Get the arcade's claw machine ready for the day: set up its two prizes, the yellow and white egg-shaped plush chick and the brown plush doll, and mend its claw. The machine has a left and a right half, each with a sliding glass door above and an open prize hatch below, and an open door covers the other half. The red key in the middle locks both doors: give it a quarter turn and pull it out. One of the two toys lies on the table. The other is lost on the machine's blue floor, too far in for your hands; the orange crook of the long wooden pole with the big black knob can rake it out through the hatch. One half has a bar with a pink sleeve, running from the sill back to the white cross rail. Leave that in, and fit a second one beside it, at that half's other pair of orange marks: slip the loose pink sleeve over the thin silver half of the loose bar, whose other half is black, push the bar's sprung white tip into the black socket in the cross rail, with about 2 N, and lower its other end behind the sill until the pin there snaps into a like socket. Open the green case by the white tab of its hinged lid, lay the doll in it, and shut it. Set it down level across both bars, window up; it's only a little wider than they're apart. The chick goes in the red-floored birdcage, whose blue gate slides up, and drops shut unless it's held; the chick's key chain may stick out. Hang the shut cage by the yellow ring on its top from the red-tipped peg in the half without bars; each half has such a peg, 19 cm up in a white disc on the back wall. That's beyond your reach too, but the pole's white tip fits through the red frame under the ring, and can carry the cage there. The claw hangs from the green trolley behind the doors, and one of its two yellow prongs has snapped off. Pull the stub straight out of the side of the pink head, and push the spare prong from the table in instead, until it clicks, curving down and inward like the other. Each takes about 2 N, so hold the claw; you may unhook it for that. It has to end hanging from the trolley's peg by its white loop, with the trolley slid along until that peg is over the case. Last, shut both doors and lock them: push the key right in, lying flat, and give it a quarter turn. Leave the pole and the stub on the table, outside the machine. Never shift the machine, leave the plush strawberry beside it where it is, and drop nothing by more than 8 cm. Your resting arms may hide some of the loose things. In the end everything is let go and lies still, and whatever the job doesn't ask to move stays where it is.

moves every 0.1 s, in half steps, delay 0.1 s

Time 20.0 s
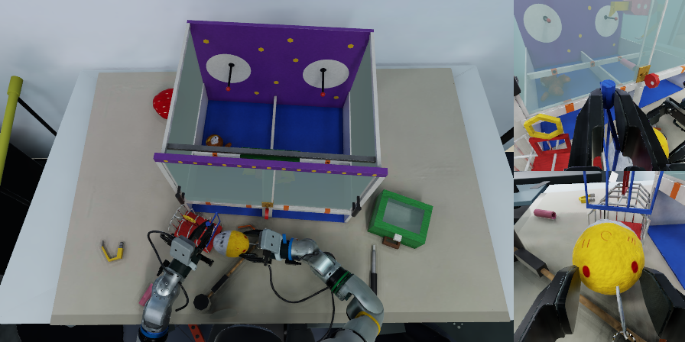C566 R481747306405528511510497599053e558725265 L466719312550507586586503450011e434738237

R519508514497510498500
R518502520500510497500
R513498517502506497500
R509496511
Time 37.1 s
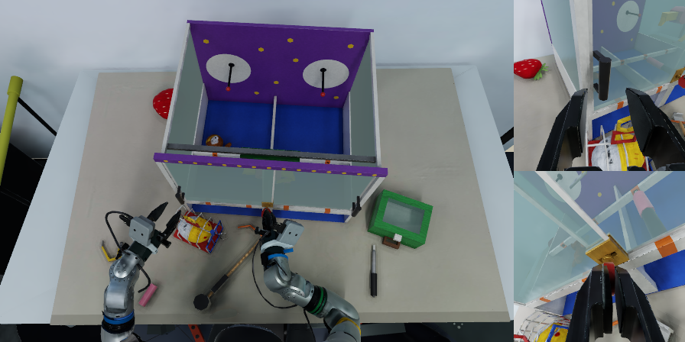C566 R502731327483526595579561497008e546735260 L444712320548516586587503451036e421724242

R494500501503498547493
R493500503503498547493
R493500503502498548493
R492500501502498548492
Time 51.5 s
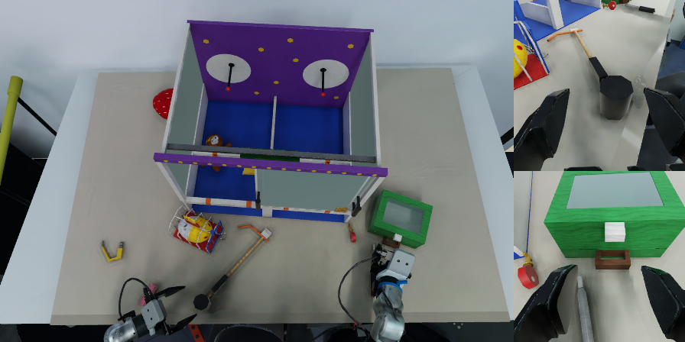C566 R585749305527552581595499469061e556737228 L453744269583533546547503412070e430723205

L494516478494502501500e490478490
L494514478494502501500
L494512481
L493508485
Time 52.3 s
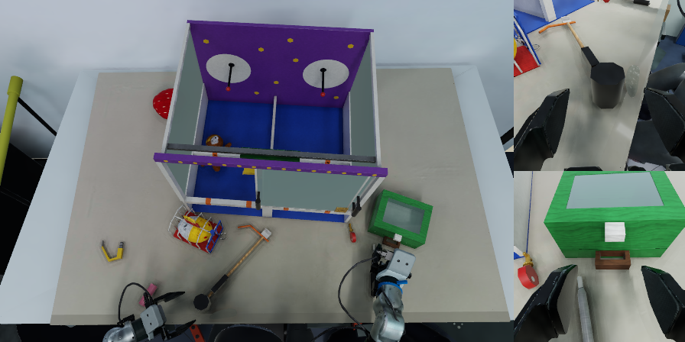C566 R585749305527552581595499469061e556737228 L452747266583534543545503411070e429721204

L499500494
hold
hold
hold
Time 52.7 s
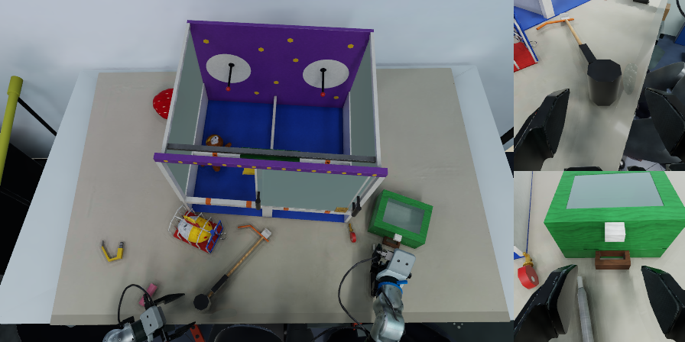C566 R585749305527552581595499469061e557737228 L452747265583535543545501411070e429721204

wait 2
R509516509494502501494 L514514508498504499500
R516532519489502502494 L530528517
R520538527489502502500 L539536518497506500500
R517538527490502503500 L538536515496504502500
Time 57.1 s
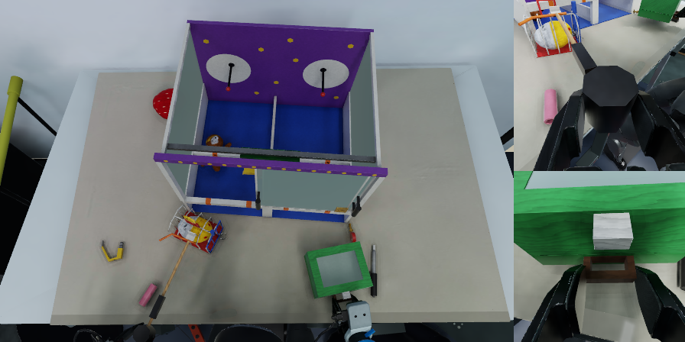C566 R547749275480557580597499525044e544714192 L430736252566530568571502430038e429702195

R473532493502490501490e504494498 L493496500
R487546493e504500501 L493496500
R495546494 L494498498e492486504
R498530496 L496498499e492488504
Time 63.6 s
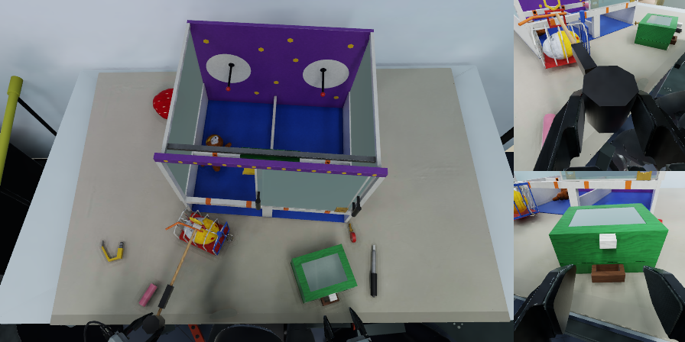C566 R544746266471520594595498530064e534713190 L438731257566526571572506431038e428697195

L557492486507504497490
L539494491507504497490
L528486498513502495490
L522478504519502491490
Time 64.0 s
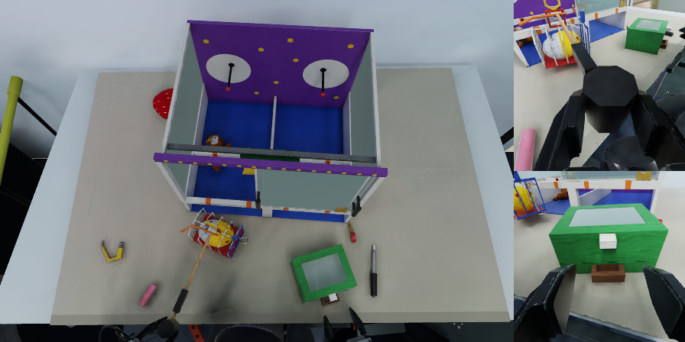C566 R544746266471520594595498530064e534713190 L446731255568523570571507430038e432697192

L516470509525500489490
L509468511525500489490
L501466516527498487490
L497468515525498489490
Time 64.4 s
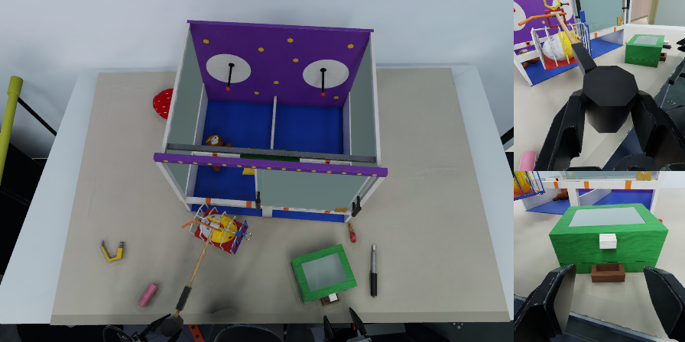C566 R544746266471520594595498530064e534713190 L448727257569510572570513430038e433700192

L496480509516498492490
L498490503506498495490
hold
hold
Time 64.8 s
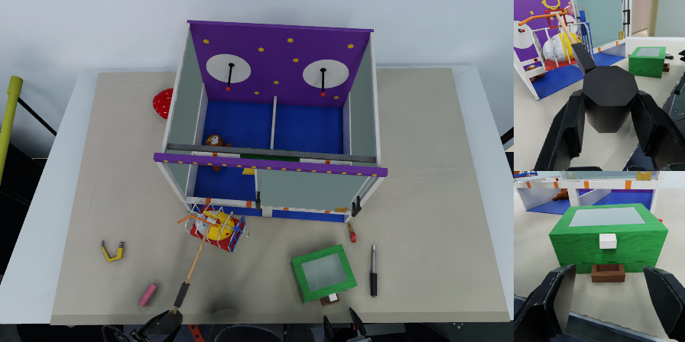C566 R544746266471520594595498530064e534713190 L448724258569501572571517432038e432703192

hold
hold
hold
hold
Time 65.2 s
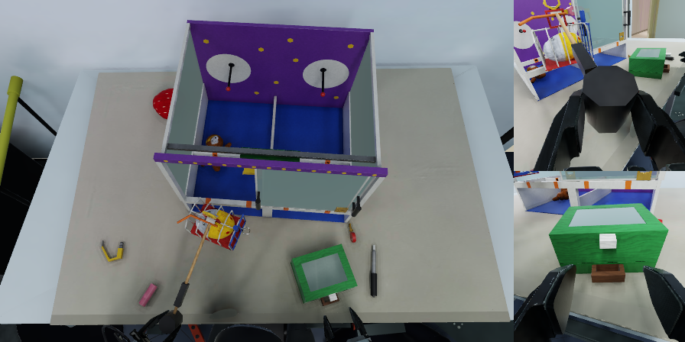C566 R544746266471520594595498530064e534713190 L448724258569501572571516432038e433703192

hold
hold
hold
hold
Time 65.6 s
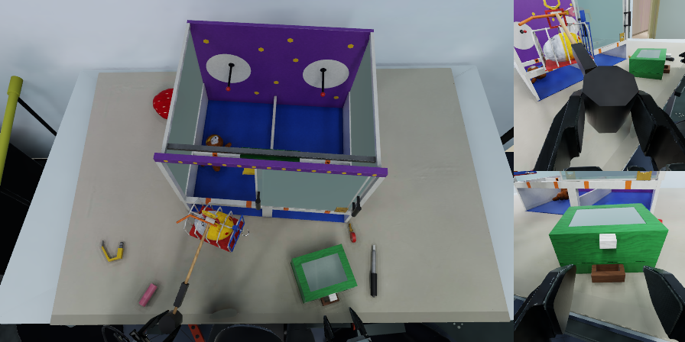C566 R544746266471520594595498530064e534713190 L448723258569500573572516432038e433703192

hold
hold
hold
hold
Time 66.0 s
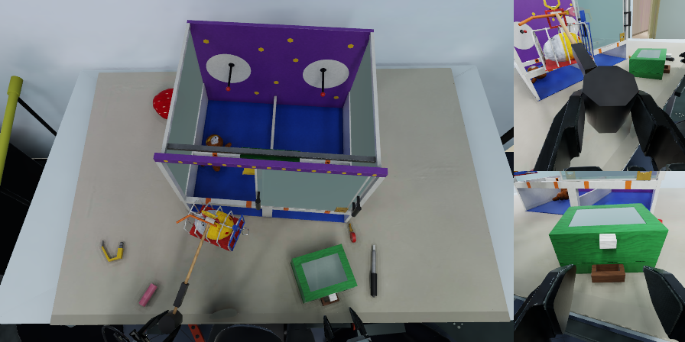C566 R544746266471520594595498530064e534713190 L448723258569500573572516432038e433703192

hold
hold
hold
hold
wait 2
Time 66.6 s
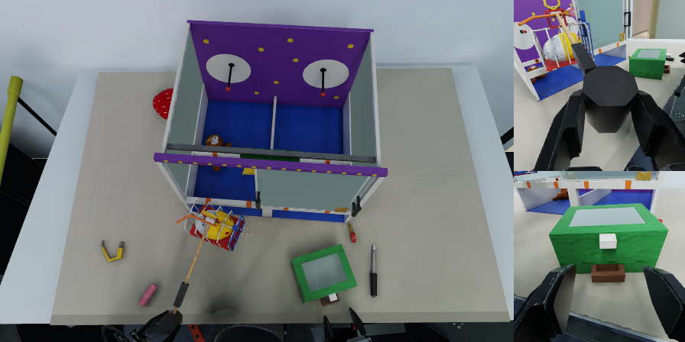C566 R544746266471520594595498530064e534713190 L448723258569500573572516432038e433703192

hold
hold
hold
hold
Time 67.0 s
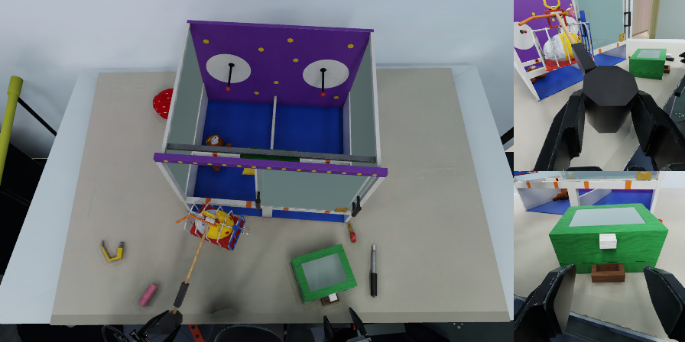C566 R544746266471520594595498530064e534713190 L448723258569500573572516432038e433703192

hold
hold
hold
hold
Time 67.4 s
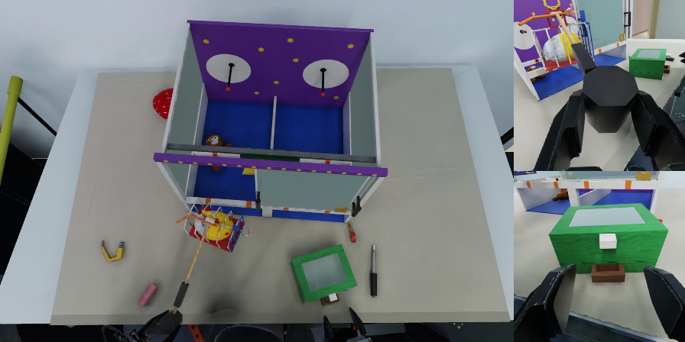C566 R544746266471520594595498530064e534713190 L448723258569500573572516432038e433703192

hold
hold
hold
hold
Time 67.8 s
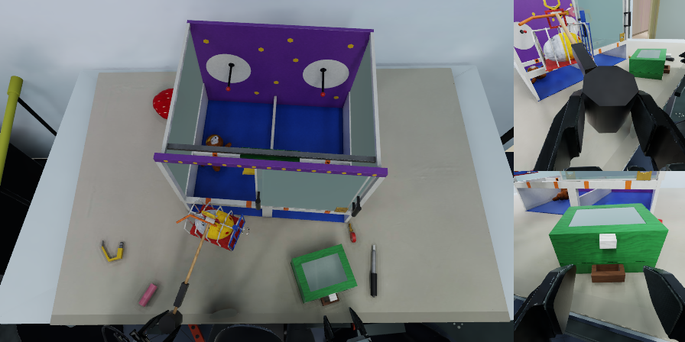C566 R544746266471520594595498530064e534713190 L448723258569500573572516432038e433703192

hold
hold
hold
hold
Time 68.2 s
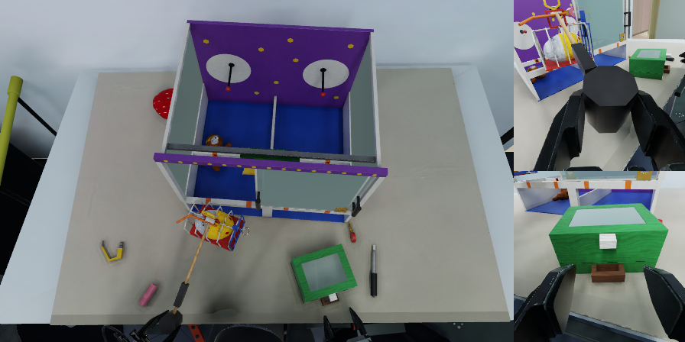C566 R544746266471520594595498530064e534713190 L448723258569500573572516432038e433703192

hold
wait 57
R498504506501500498460 L507502527502496501490
R496506512502498497460 L516506556502492501490
R496508509501498498460 L527508576500490500490
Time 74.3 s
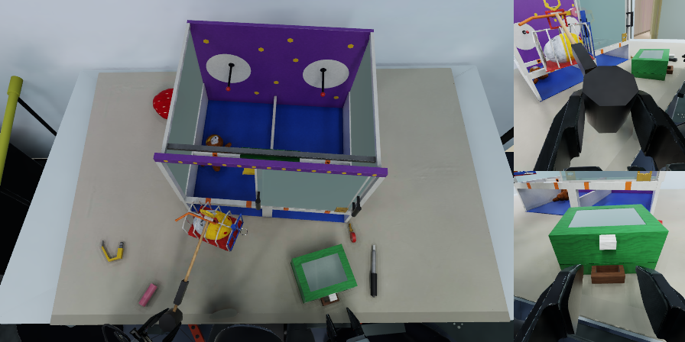C566 R544746267470519594595497531041e534714190 L448723261567500574573517434038e432704193

R498506503500500500469 L527510579498490499490
R497504500497500500482 L520508551497494500490
L517504552497494500490
L516500563497494500490
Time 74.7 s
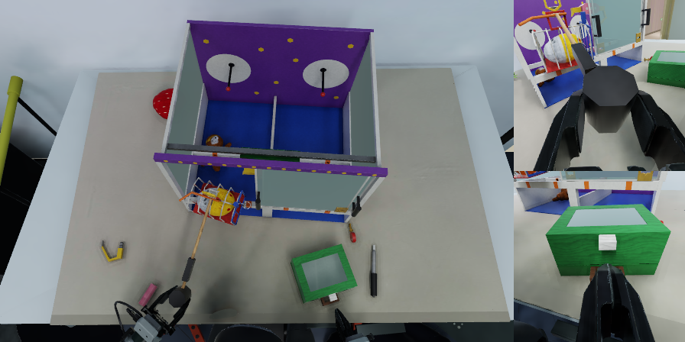C566 R544747268470519594595497531000e534715191 L452725273563500577576516438038e429710198

L516498556
R494504515 L515498558496496502490
R491506530 L514496567496494502490
R491506530 L514492562
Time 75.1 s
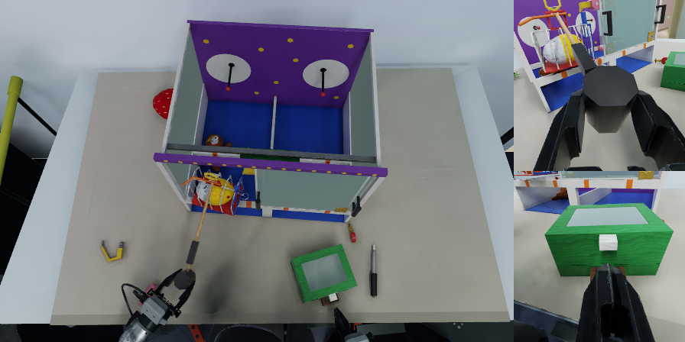C566 R544747269470519593595497531000e534715191 L454724283561501579578516440038e425714204

R491492526 L512492563496496502490
R491478523 L511490570494494501490
R493472520 L512490563
R492464519 L512490563496496499490
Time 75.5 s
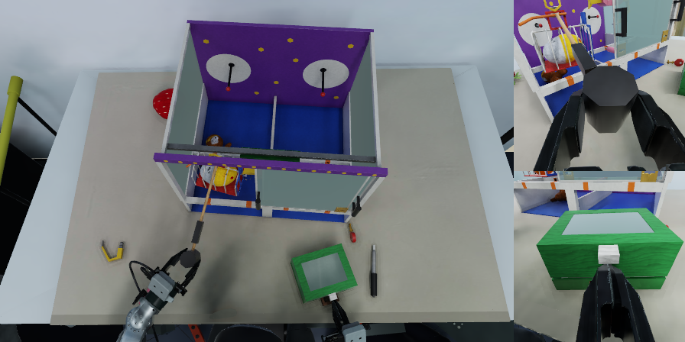C566 R542745274470520593595497531000e535716192 L457723295559504580579515441038e420716215

R492456521 L510490571494494501490
R493458520 L508490565496496502490
R494456525 L507492566493494503490
R493452530500502500500 L509492573493492503490
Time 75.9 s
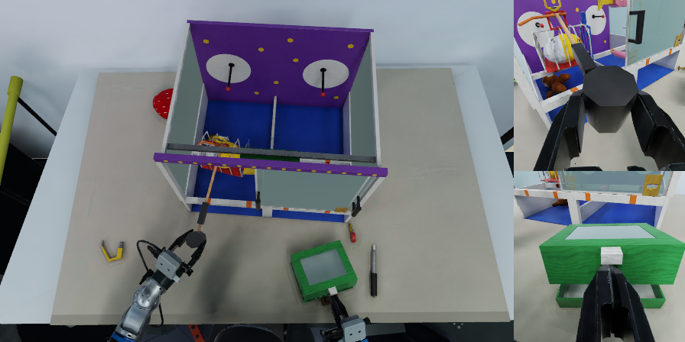C566 R541739277470521593595496532000e537715191 L460721306558506581580513441038e417718227

R494460525 L508490560496494502490e503510561
R492460531 L510494561496492502490
R489458539499500502500 L511494570495490504490
R484452550e620470535 L519488580498490503490
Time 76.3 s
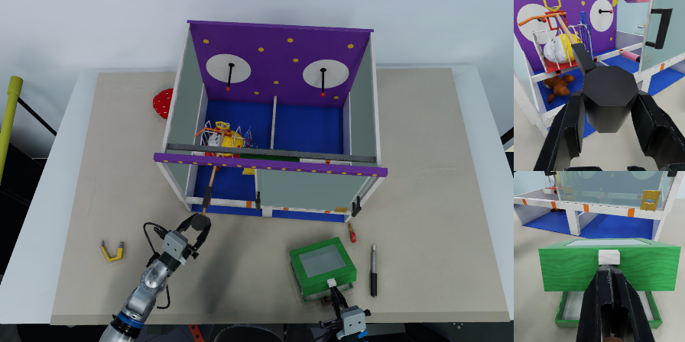C566 R540733282470522593595496531000e544713193 L462720317556509582582511443038e418720238

R483458554e675422569 L518496577495488504490
R478462558499502504500 L520504571493486503490
R490464562500512510500 L520502568495486504490
R493472564500512507500 L519504563494486505490
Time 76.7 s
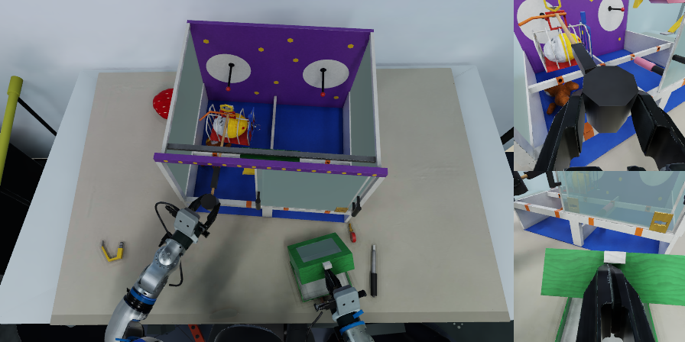C566 R536727291468525591593493535000e568704205 L468721329552513585585509447038e422722252

R489480563500508507500 L516502560495486506490
R494490540498506506500 L514504552494488505490
R499506514494504501500 L513506547491490506490
R533512495497500500530 L505496531496492505490
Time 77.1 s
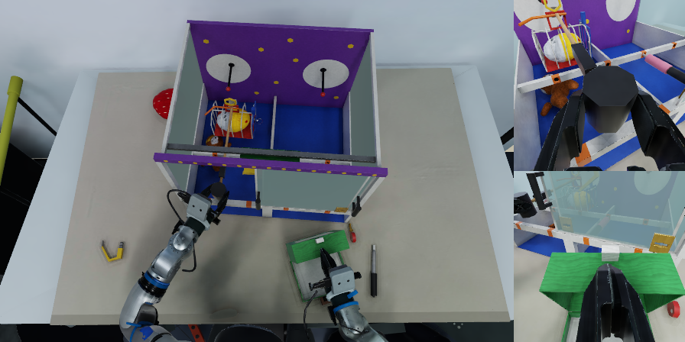C566 R534723300470523592595496532000e576703219 L472725337546521586587506452038e428723260

R559506486504496501530 L499484519503494502490
R578498487510496500520 L496476512506496502490
R577486506521488498500e489488475 L496470512509498501490
R577494516523482499500 L497470510509498501490
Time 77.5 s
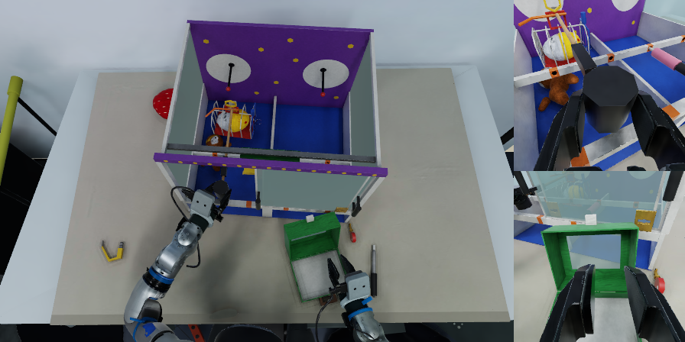C566 R543728297468526591594500533029e574700213 L473727339544525586588506453038e430723263

R582504520520480502500 L499468512510500500490
R586510517519482504500 L499472509508500499490
R587516516516482504500 L497480508506498499490
R582516512514484505500 L496488505
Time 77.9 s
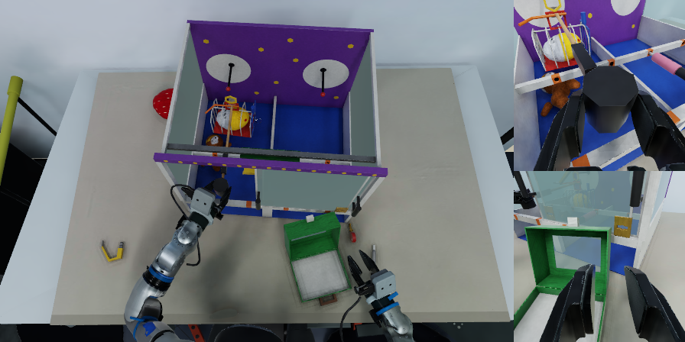C566 R556729299456515588589497545029e574703214 L473725340544523587588507453038e430723263

R561512507508492503500 L498494503
R553510506506494502500
R546504508509492501500
R548500512510494503500
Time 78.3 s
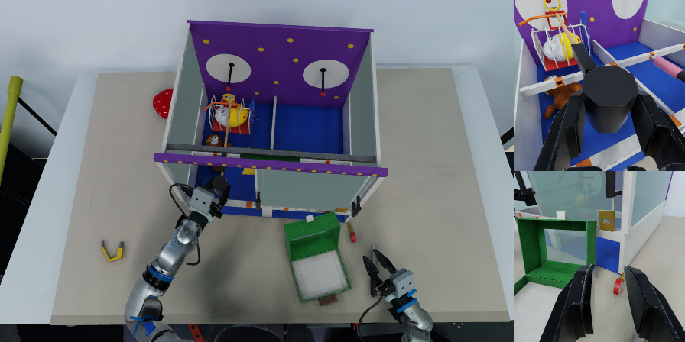C566 R564732300448510585585498552029e575710219 L472724341543522587589507454038e430722264

R541502508506496502500
R535500506506496502500
R530496507506498502500
R528496505506500502500
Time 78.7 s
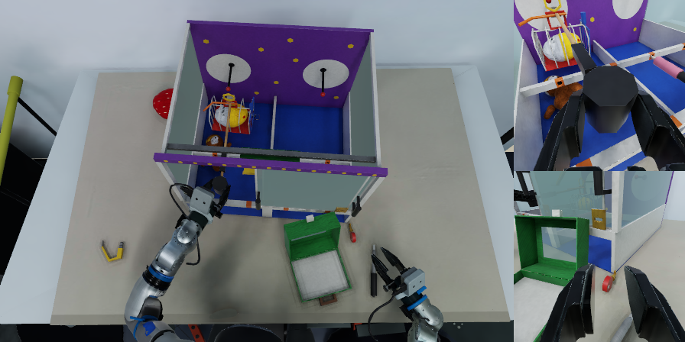C566 R570734301444506583583498556029e574714223 L472724341543522587589507454038e430722264

R525494506506498499500
R526494509507498500500
R526492509507498500500
R520492507
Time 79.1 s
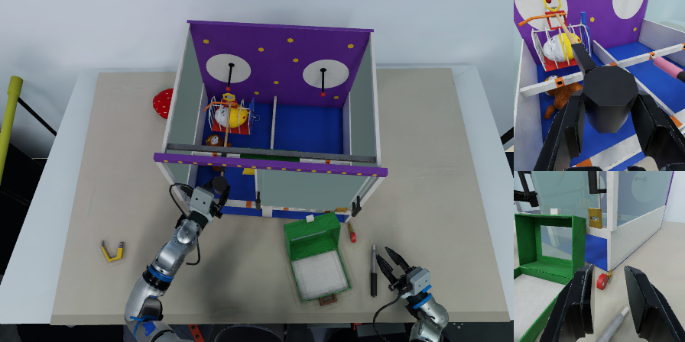C566 R572735302442504581581497558029e574716226 L472724341543522587589507454038e430722264

R514490505
R509488504
R508486506
R508486506
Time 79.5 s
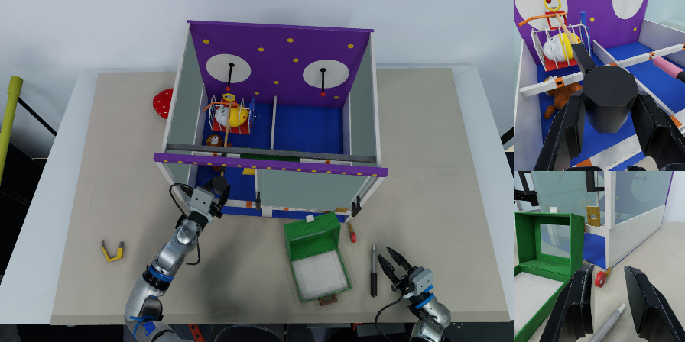C566 R573735301441504581581498559029e574717228 L472724341543522587589507454038e430722264

R508484506
R506486505
R505490504
R503494502
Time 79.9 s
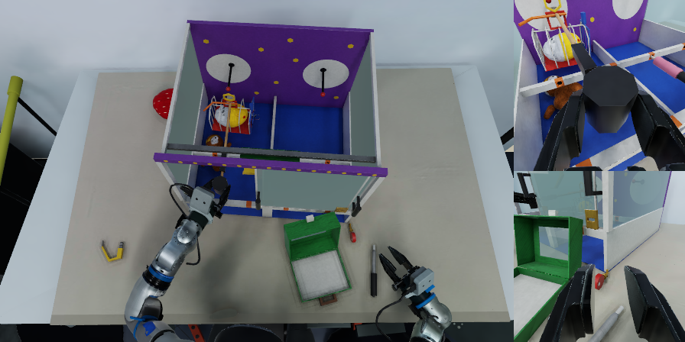C566 R574734302442503582581497558029e574717228 L472724341543522587589507454038e430722264

R502496501
hold
hold
hold
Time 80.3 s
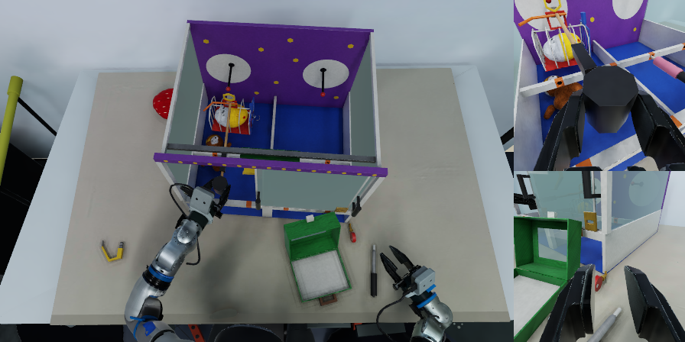C566 R574733302442502582582496558029e574717228 L472724341543522587589507454038e430722264

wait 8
L495500504
L491502509502500501490
L491502509
L495500504
